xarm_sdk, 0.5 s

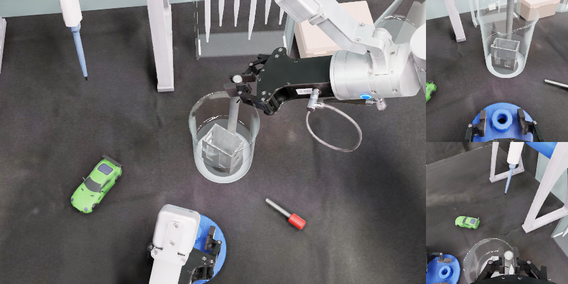R 558 -37 164, 29 82 -50, 92 -38 -9, 12. L 408 37 27, 82 -26 -52, -30 -95 -1, 47. Camera 167 24 784, 45 -3 -89, -8 -100 0
right.set_servo_cartesian([557.7, -36.8, 163.9, -170.0, -59.7, 58.7])
right.set_gripper_position(144)
left.set_servo_cartesian([408.0, 36.7, 27.4, -179.4, -58.7, -18.1])
left.set_gripper_position(572)

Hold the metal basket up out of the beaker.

right.set_servo_cartesian([557.5, -37.0, 188.4, -170.0, -59.8, 58.6])
right.set_gripper_position(0)
left.set_servo_cartesian([407.8, 36.0, 28.3, -179.5, -58.8, -18.0])
left.set_gripper_position(579)
